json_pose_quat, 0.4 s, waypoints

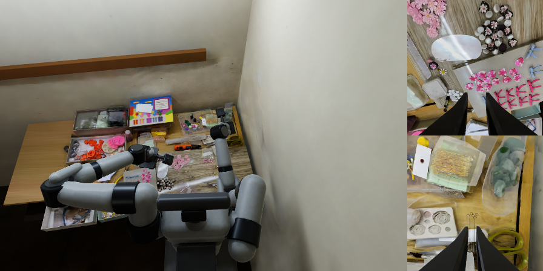R 554 -136 74, 55 4 -83, 22 -97 10, 10. L 324 213 122, 0 1 -100, -99 16 0, 20. Camera -188 -23 1191, 54 -1 -84, -2 -100 0
{"right": {"position": [0.554, -0.136, 0.074], "rotation": [0.014, 0.950, 0.118, 0.290], "gripper": 0.010}, "left": {"position": [0.324, 0.213, 0.122], "rotation": [0.001, -0.646, 0.763, 0.003], "gripper": 0.020}}

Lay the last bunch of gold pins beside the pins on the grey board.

{"right": {"position": [0.556, -0.139, 0.087], "rotation": [0.026, 0.941, 0.139, 0.308], "gripper": 0.007}, "left": {"rotation": [0.000, -0.646, 0.763, 0.003]}}
